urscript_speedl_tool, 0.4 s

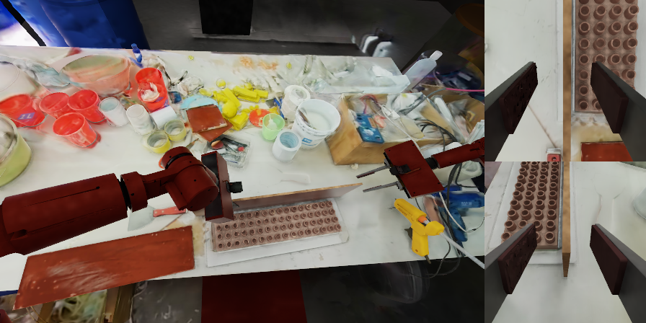R 459 572 224, -73 67 -12, -15 0 99, 45. L 14 568 161, 34 94 6, 15 1 -99, 45. Camera 739, 6 89 45, 100 -7 0

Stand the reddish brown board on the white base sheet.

speedl(in_tool([0.165, -0.068, -0.055, 0.00, 0.00, 0.00]), a=5) # right
rq_move(133) # right
speedl(in_tool([-0.193, 0.022, -0.129, 0.00, 0.00, 0.00]), a=5) # left
rq_move(132) # left
